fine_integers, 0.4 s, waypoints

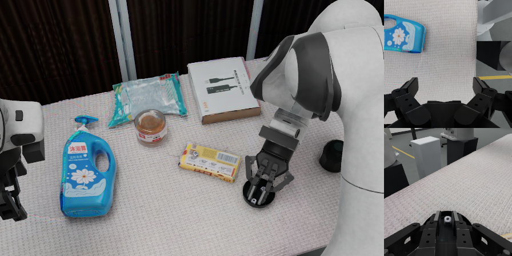R 359 -236 27, -61 59 -53, 70 71 -2, 19. L 324 247 296, -3 -1 -100, -100 -1 3, 85. Camera -111 45 949, 61 -15 -78, -24 -97 0
35925,-23631,2745,-8270,-19986,-4348,1855,32383,24656,29618,22148,-21818,-219,8495

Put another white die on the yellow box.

36303,-23619,2760,-8280,-19959,-4531,1871,32380,24656,29615,22147,-21817,-220,8494
